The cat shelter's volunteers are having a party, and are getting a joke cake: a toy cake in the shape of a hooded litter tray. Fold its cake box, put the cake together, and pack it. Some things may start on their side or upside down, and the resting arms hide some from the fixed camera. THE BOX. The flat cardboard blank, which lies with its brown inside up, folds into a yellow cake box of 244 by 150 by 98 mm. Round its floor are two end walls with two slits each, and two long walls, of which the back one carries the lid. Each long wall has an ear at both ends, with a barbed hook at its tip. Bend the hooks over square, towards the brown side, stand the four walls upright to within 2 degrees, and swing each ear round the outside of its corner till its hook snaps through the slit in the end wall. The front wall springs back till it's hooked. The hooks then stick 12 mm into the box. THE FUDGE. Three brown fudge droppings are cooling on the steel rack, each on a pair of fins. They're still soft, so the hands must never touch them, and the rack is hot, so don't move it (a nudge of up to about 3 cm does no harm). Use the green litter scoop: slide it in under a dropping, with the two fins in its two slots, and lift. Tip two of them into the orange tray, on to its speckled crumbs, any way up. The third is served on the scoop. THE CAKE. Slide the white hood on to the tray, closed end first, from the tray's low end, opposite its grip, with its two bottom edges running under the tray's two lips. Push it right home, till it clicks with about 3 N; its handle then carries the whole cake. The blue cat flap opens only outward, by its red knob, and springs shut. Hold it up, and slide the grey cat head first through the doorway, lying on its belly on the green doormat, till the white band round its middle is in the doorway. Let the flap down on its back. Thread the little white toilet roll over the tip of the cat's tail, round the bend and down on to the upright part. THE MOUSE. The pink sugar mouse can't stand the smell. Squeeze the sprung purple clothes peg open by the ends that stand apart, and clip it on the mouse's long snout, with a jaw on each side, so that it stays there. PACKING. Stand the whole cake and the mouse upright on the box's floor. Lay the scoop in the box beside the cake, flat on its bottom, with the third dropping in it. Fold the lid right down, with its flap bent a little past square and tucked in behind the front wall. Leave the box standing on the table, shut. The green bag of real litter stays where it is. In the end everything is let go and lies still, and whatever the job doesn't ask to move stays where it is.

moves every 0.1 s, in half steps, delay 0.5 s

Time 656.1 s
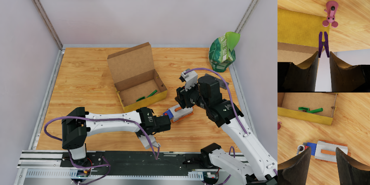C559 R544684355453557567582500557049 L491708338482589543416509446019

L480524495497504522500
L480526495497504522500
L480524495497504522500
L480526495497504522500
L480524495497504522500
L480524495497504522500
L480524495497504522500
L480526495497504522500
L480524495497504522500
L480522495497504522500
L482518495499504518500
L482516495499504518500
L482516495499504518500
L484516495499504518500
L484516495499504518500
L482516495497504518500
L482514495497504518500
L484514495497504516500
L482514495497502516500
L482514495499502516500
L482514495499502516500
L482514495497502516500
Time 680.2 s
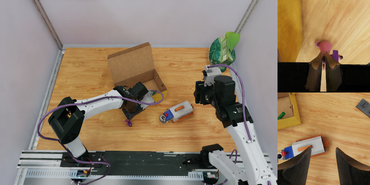C559 R567682358486558580598500517049 L488725345521597510550498414003

L510478505502500494497
L510478507502500494497
L510478507502500494497
L510466505502500494497
L510454505502500494497
L510442507504498494497
L510434507504498494497
L502432500504496494497
L495428492502494494497
L479406481502490496497
L468380474502486494497
L460356471505478492497
L452346467504474494497
L448356475502464498497
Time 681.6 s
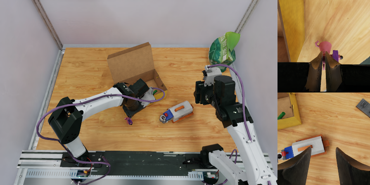C559 R567682358486558580598500517049 L488720345521597510550498413003

L443368484498456502497
L447402507496446504497
L452428527496440506497
L471472546496440506497
L490506563495442508497
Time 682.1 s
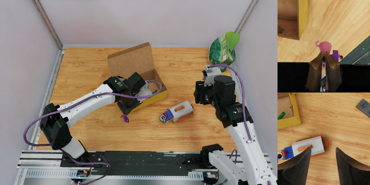C559 R567682358486558580598500517049 L484699342521597514557499418003

L499514550496456504497
L509522551500464500497
L516524555504470496497
L524524562508472495497
L532536570510474495497
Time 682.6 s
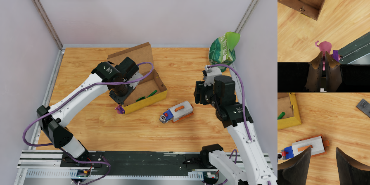C559 R567682358486558580598500517049 L478689349513598517579501438003

L535542572510476493497
L536536568513478491497
L534532564513480491497
L534536564512482493497
L538544571512484493497
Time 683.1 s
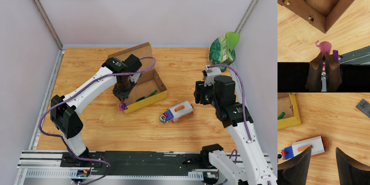C559 R567682358486558580598500517049 L479698356505599514587502451003

L539552575515484491497
L541556579517484491497
L543558579519484489497
L545562581519484489497
L547566583521484489497
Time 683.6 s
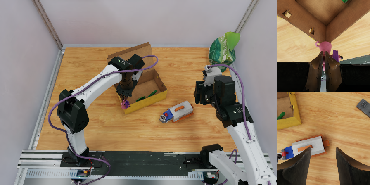C559 R567682358486558580598500517049 L481703361503599513590503457003

L548570587521484489497
L550574589521484489497
L550578591521484489497
L548578587521486491497
L545576581519486491496
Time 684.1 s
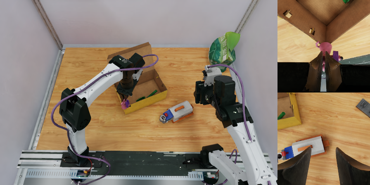C559 R567682358486558580598500517049 L481703361502599511591503458003

L529560550510490495496
L517540523504492496497
L507510510502492496497
L507488510507492492497
L507486509507494492497
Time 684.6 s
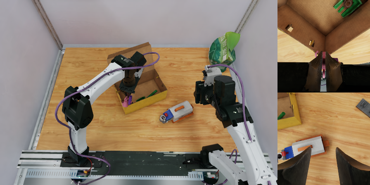C559 R567682358486558580598500517049 L485707369504598518592503461003

L506486506504494494497
L504486506504494494497
L504486504504494494497
L504486504504494494497
L504486504504494494497
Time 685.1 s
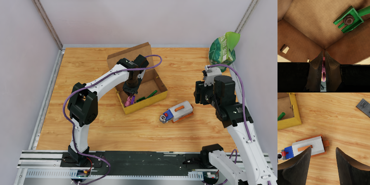C559 R567682358486558580598500517049 L487715372503598518593504463003

L502486504504494494497
L502486502504494496497
L502486502502494496497
L500486502502496496497
L500486502502496496497
L500486502502496496497
L500486502502496496497
L500486502502496496497
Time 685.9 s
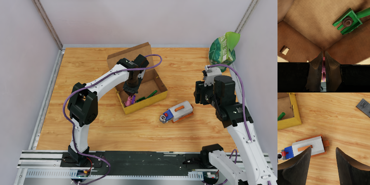C559 R567682358486558580598500517049 L487715373504598519593504463003

L500486502502496496497
L500486502
L502486502
L502486500
L502488500
L502488500
L502488500
L502488500
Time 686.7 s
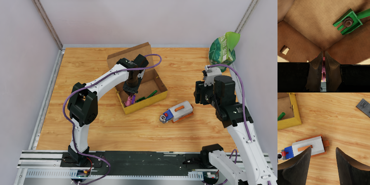C559 R567682358486558580598500517049 L487715373504598519593503465003

L504488500
L502488500
L502488500
L502488500
L502488500
L502488500
L504494500
L506498500
L508512503
L510524505504498498497
L510524503
L508528501
L508528503
L508530505
L506526502
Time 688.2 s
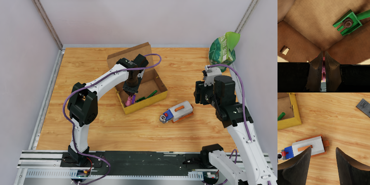C559 R567682358486558580598500517049 L488716374504598520594503466003

L506526502
L504530500
L502534500
L502532500
L504530500
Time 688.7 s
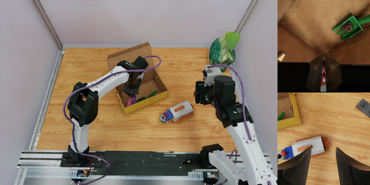C559 R567682358486558580598500517049 L488719374505598521594502467003

L502526498
L502524498
L500524498
L500522498
L500522496
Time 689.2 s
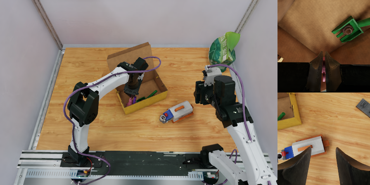C559 R567682358486558580598500517049 L488721374506597522594502467003

L500522496
L500522496
L500522496
L500522496
L498520496
L498520498
L498520498
L500518498
L498518498
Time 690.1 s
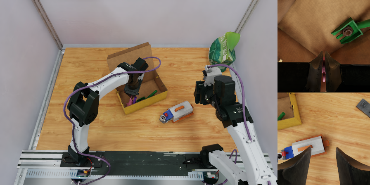C559 R567682358486558580598500517049 L488722375506597522594502467003

L498518498
L498518498
L498518498
L500518498
L498518498
L498518498
L498520498
L498522498
L498526498
L498528498
L498530498
L498532498
L500530498
L500528498
L500522500
L500520500
